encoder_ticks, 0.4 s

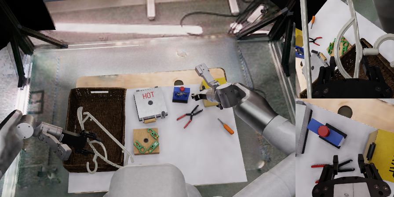R joints 73 60 -93 -93 94 40 -14, 516 -251 131, 47 23 -85, 39 -92 -3, 38. L joints -90 79 114 -98 -37 -52 -64, 281 201 236, -21 -83 -51, -70 49 -51, 50. Camera 14 -5 1238, 41 -1 -91, -7 -100 -2
2878,2727,991,989,3117,2505,1891,38,1024,2945,3348,931,1628,1456,1323,50

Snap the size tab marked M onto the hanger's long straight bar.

2894,2747,941,967,2924,2472,2119,38,1024,2945,3348,931,1628,1456,1323,9
